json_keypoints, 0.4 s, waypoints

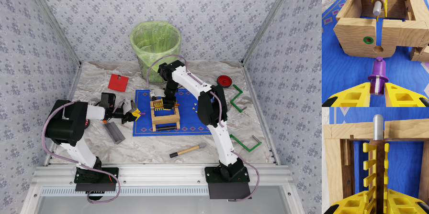R 333 -21 88, -30 24 -93, 95 11 -28, 15. L 310 128 50, 18 -87 -45, -98 -21 1, 14. Camera -112 -2 853, 50 0 -87, 0 -100 -1
{"right": {"points": [368.9, -49.1, 199.2, 316.9, -22.9, 92.8, 350.0, -18.9, 83.3]}, "left": {"points": [288.2, 232.3, 104.8, 293.3, 124.1, 50.5, 326.2, 131.0, 50.1]}}

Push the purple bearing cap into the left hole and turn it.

{"right": {"points": [369.1, -49.7, 193.2, 321.1, -22.5, 86.2, 340.1, -20.5, 80.1]}, "left": {"points": [291.0, 223.4, 91.9, 304.0, 116.6, 37.8, 323.6, 120.8, 37.9]}}
